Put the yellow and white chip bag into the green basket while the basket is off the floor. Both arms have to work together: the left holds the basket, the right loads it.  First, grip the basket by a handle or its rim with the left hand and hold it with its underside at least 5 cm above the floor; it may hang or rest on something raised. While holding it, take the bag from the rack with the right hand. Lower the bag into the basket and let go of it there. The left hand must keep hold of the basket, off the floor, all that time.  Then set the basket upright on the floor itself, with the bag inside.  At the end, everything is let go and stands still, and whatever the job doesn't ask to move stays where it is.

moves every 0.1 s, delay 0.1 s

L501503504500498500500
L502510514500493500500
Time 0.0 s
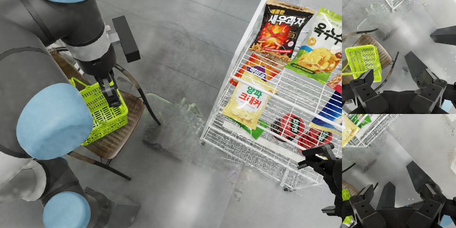C567 R577626261496600497534499406085 L465623318501600499537498407085

L503523529499485500500
L501539548499476500500
L496558568498466500500
L486577585498457500500
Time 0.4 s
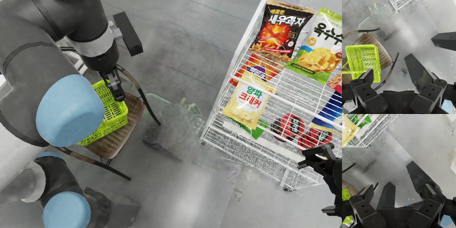C567 R577626261496600497534499406085 L466628326502600499549498413085

L471595598497449500500
L471580578498459500500
L455592580497454500500
L437604579497450500500
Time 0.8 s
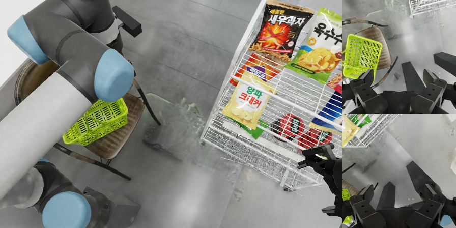C567 R577626261496600497534499406085 L461647348503600498577497437085

L445586561497460500500
L426600561497454500500
L442575542497466500500
L424590541497460500500
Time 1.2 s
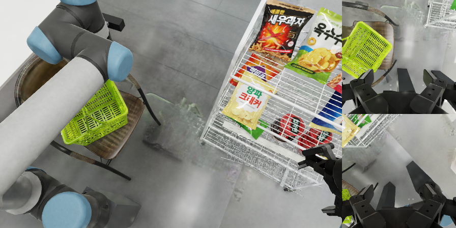C567 R577626261496600497534499406085 L446669364504600498595495469085

L407602535497454500500
L422585525497462500500
L409594518497458500500
L404596507497457500500
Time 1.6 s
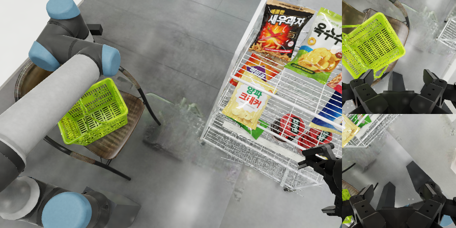C567 R577626261496600497534499406085 L427689373505600498600495502085

L423577502497466500500
L420578494497466499500
L425573488498468499500
L431567484498471499500
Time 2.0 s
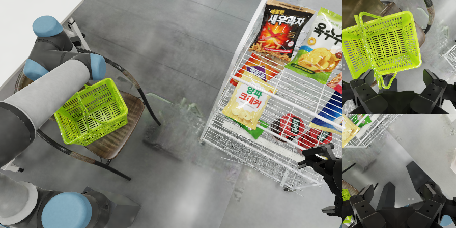C567 R577626261496600497534499406085 L408708374506600498595495532085

L445554484498476500500
L462538486498484500500
L478524489498490500500
L488514492499495500500
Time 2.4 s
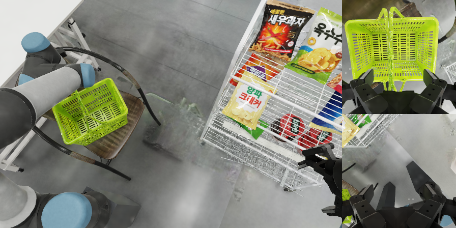C567 R577626261496600497534499406085 L395719371507600499587495549085

L494509494
L497506495
L499505496
L499504496
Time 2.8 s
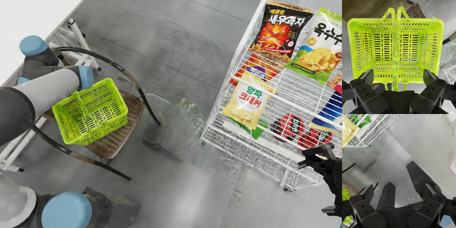C567 R577626261496600497534499406085 L394720371507600499586495550085

L500504496
L500504496
L500503496
L500503497
L499502497
L499502497
L500502498
L500502498
L500502498
L500502498
L500502498
L500502498
L500502498
L500501498
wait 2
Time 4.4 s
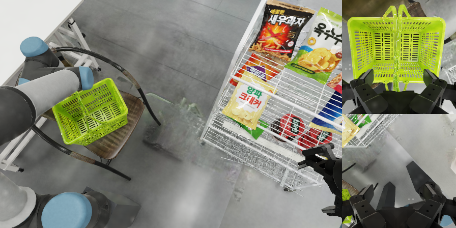C567 R577626261496600497534499406085 L394721370507600498586495550085

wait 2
L499502500500500500491
L499504500500500500491
L499509500500500500481
L498513500500500500482
L498517500500500500481
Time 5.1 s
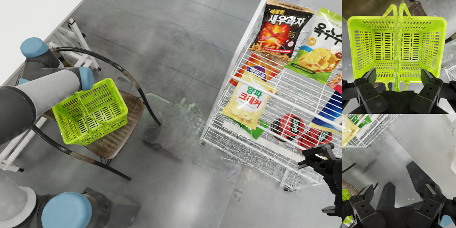C567 R577626261496600497534499406085 L394723370507600498586495551076

L498519501500500501481
L498520501500501501481
L498520501500501501482
L498521501500501501482
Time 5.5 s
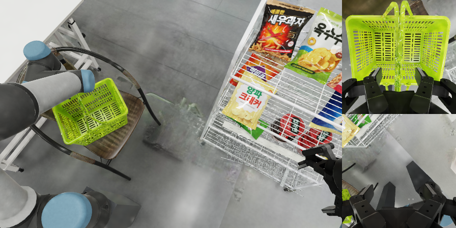C567 R577626261496600497534499406085 L393727370506600497586496550056

L498521501500501501483
L498518501500501501460
L498516501500500500460
L499511501500500500460
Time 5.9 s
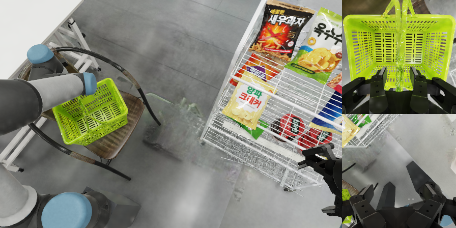C567 R577626261496600497534499406085 L393732370506600497587497550039

L499507501500500500461
L500503501500500500475
L500501501500500500488
L500501500500500500489
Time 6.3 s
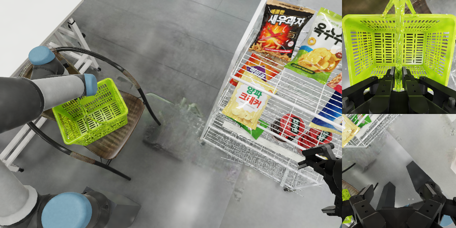C567 R577626261496600497534499406085 L393733370506600497586497550011

L500501500500500500489
L501498500
L502494500
L510486497500503501490
L518479494501506501490
L532469489501510501490
L545461486502514502490
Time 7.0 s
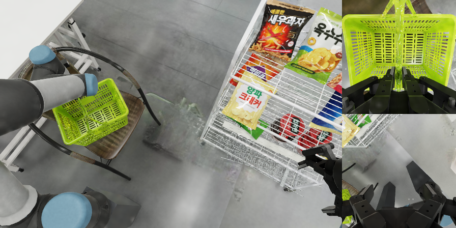C567 R577626261496600497534499406085 L395731368505600496588497548011

L556456482503517502490
L564453479503520502490
L568452477503521502490
L571451476503522502490
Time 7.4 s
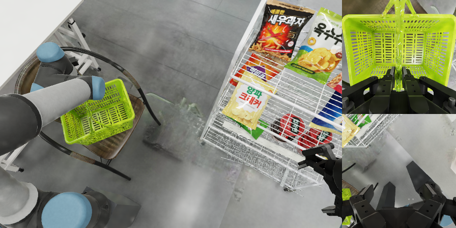C567 R577626261496600497534499406085 L409721364503600497594498535011

L567454477503521502490
L564456478503520502490
L552464482502516502490
L541471486502513502490
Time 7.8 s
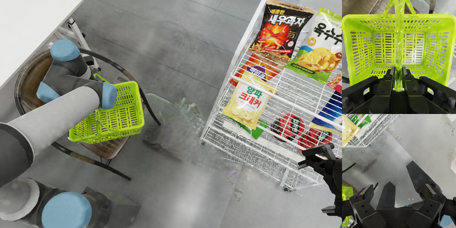C567 R577626261496600497534499406085 L424710358501600498598499519011

L527480491502509501490
L516487495501505501490
L509492498501503500490
L505495500
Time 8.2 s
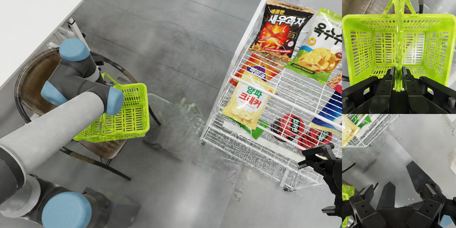C567 R577626261496600497534499406085 L431706356500600499599500512011

L503496501
L502497501
L502497501
L501497501
L501497501
L501498501
L501498501
R501501501 L501498501
R504504505500501500500 L501498501
R510509512501502499500 L501498501
R516515520502503498500 L501498501
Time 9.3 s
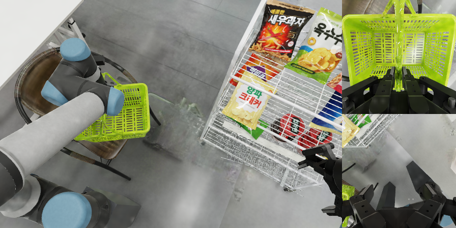C567 R577627262496600497533499406085 L431706356500600499599500511011

R523522529503504497500
R528530538504505497500
R533537546505506496500
R536545554506507496500
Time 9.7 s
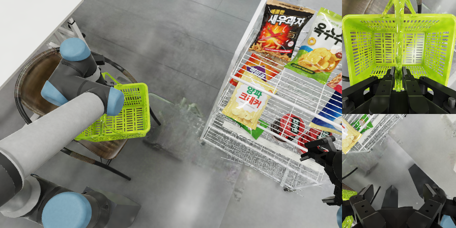C567 R583632269499600500530500405085 L431705356500600500599500511011

R537553560507508496500
R537560565507509496500
R535567569508510496500
R532573572509511495500
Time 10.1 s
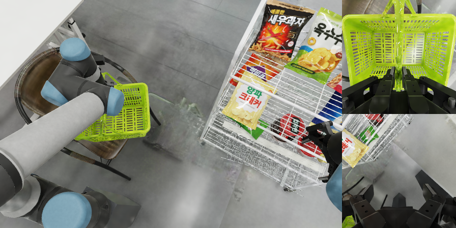C567 R592645283502600505523505403085 L431705356500600500599500511011

R528579573510511496500
R522584573511512496500
R516588572512512496500
R509591570512512497500
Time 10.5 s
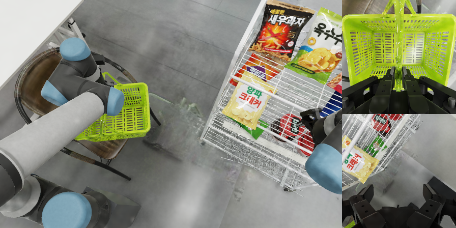C567 R599664301507599513514512402085 L431705356500600500599500511011

R502593566513512498500
R495594561513512498500
R487593556513512499500
R481592550514512500500
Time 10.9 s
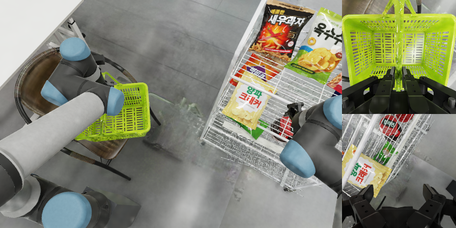C567 R600686316511597522504522403085 L431705356500600500599500511011

R474589544514512500500
R469585537514511501500
R465581530514510502500
R461575524513510502500
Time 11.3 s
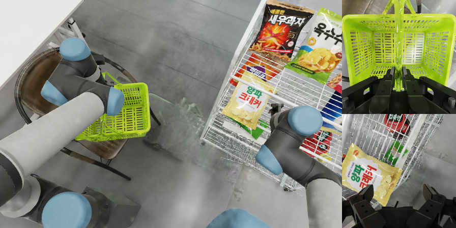C567 R594707327514594532495533406085 L431705356500600500599500511011

R459570518513509503500
R458563512512509503500
R458557508512508503500
R459550504511507504500
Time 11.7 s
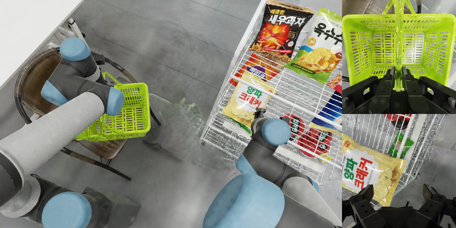C567 R585723331515590541487543411085 L431705356500600500599500511011

R461544501510506504500
R464537498509505504500
R468531497508505503500
R473525496507504503500
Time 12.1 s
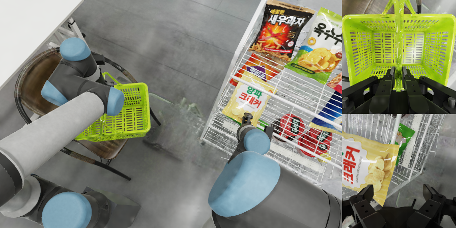C567 R576733331514587547481549415085 L431705356500600500599500511011

R478520496505503502500
R484514497504502502500
R489509498
R493505499
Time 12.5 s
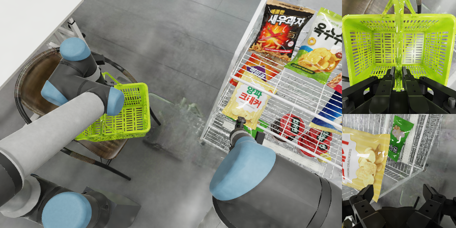C567 R571738330514585551478553418085 L431705356500600500599500511011

R496503500
R497502500
R498501500
hold
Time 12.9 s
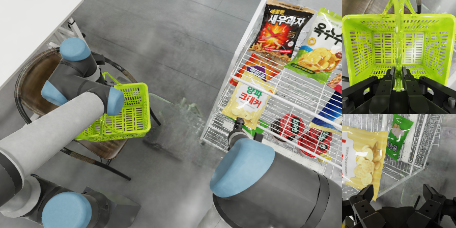C567 R570738330514585551477553418085 L431705356500600500599500511011

hold
hold
R501502502503501499495 L503500499
R502503504507502497495 L505500498
R504504507514504495490 L511500496
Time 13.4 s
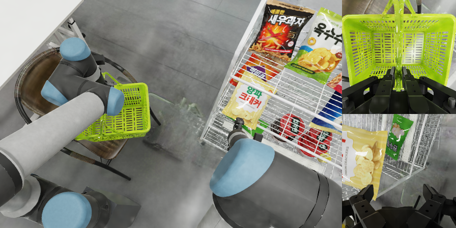C567 R570739330514584552477554419085 L431705356500600500599500511011

R505506509520506493490 L516500494500501500490
R507506511525507491489 L519500493500502500490
R508507512528508490489 L521500492500503500490
R508507512529508490489 L522500491500504500490
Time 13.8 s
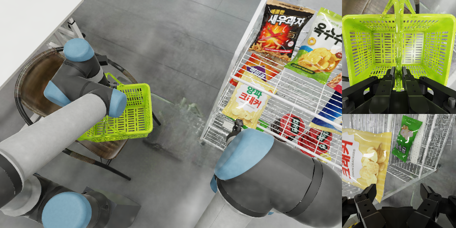C567 R572740333522573565477568431075 L435705355500600500599500510011

R508507512530508490490 L523500491500504500490
R508507512531508490489 L523500491500505500490
R508507512531509490490 L523500491500505500490
R508507512531509490489 L523500491500505500490
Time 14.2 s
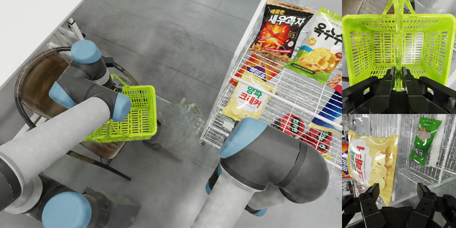C567 R574742336532553579480585451065 L441705353500600500600500507011

R508507511531509490489 L523500490500506500490
R508507511531509489488 L523500490500506500490
R508507511531509489490 L523500490500507500490
R508507511531509489489 L523500490500508500490
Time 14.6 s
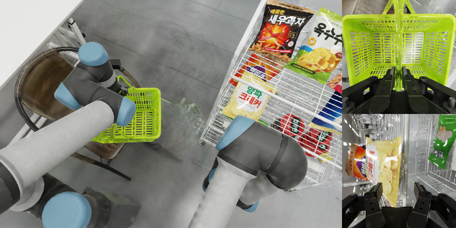C567 R576743339541528587485596476054 L446705351500600500600500502011

R508507510531509490490 L523500490500508500490
R508506511528507491495 L523500491500509500490
R509506512524506492495 L523500491500509500490
R510504514517504495500 L523500491500509500490
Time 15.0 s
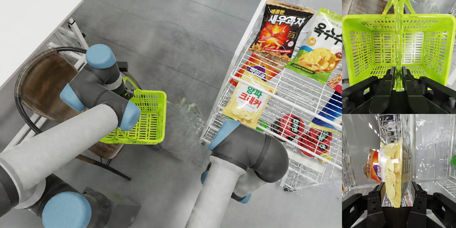C567 R578745342548503587492600501044 L452705350500600500600500495011

R511502516511503497500 L523500490500509500490
R512500518506502498500 L523500490500509500490
R512499519503501499500 L523500490500509500490
R511499517501501499460 L523500490500509500490
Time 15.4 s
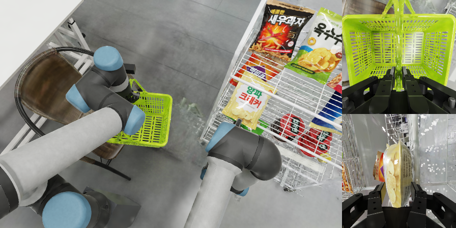C567 R580745346550494586495599510044 L457705348500600500599500488011

R510500515501501500460 L523500491500509500490
R507500510500501500460 L523500491500509500490
R506500507 L523500491500509500490
R504500504500500500468 L523500491500509500490
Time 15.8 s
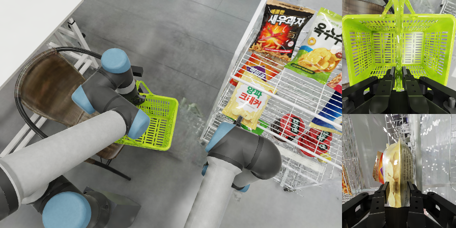C567 R582745349551493586495599511017 L463705346500600500598500481011

R503500502500500500482 L523500491499509500490
R502499501500500500489 L523500491499509500490
R502499501500500500489 L523500491499509500490
R505496498499499500490 L520497492500509500490
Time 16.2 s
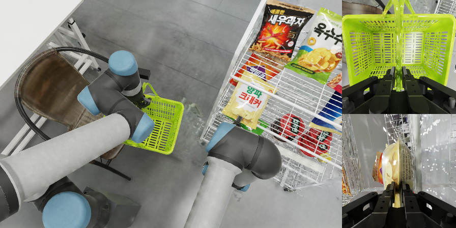C567 R582745349550493586495599511010 L468705344500600499596500474011

R507492496498499501490 L518495493500509500490
R512484489495496502490 L519489493500509500490
R517476483493493503490 L522483492500510500490
R523467474489489505490 L528475491500510500490
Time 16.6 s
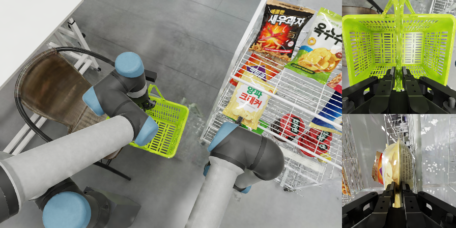C567 R583744348548496587494600508010 L473704342500600499594500467011

R527460466486486506490 L533468489500510500490
R530456460484484506490 L537464488500509500490
R530455456483482506490 L539462487500508500490
R527458457485483506490 L536465487500507500490
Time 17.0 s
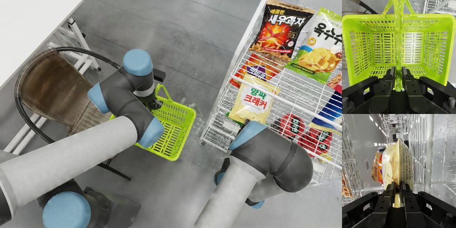C567 R589735340537510592489599494010 L481697340500600499591500459011

R524462460486483505490 L532468488500506500490
R518470467489487504490 L525474491500505500490
R514476474492489502490 L520480493500504500490
R510483483495493501490 L513486495
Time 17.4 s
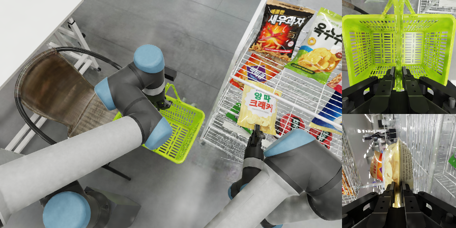C567 R594728331524522595486597481010 L488691337499600499589500455011

R507489490497496500490 L508491497
R505493495 L504494498
R504495498 L502496499
R503496499 L501497499
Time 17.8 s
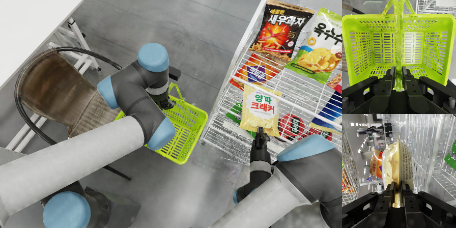C567 R595726328521524595486597478010 L490689337499600499589500454011

R503496500 L501498499
R503497500
R503497500
R502498500
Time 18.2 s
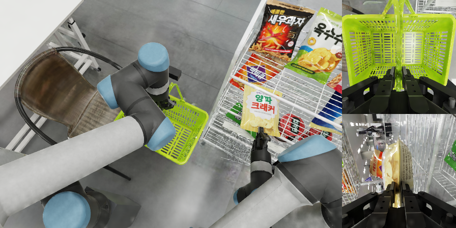C567 R596725328521524595487597478010 L490688336499600499589500454011

R502498500
R502498500
R502498500
R502498500
R502498500
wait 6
R501498496499498501490
R502495492498495501490
R503486481495490501490
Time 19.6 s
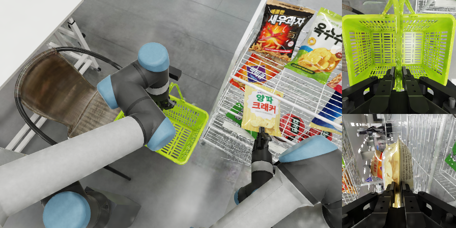C567 R596724328520525595487597478010 L490688336500600499589500454011

R505479472492484501490
R502472463490479501490
R499467458489475501490
R490463457490472500490
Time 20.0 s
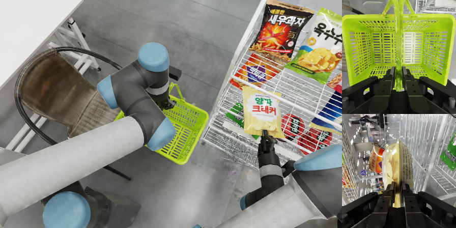C567 R597720321507532594490594469010 L490688336500600499589500454011

R482460458491470500490
R474459464493471500490
R474466472496476500490
R469466475496476499491
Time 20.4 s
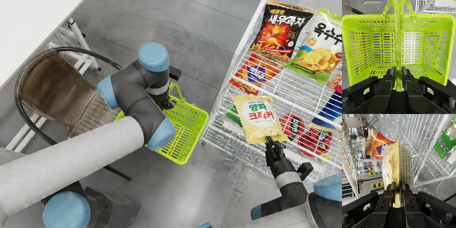C567 R595711313486540591499592460009 L490688336500600499589500454011

R471472481498481500491
R463468483497478499491
R455463485496476498491
R446457489494473497491
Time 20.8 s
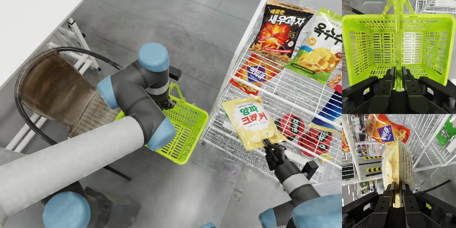C567 R588704308471542586506591458009 L490688336500600499589500454011

R438452491493470496491
R433449495491469494491
R429447498490468493491
R430449501488469491491
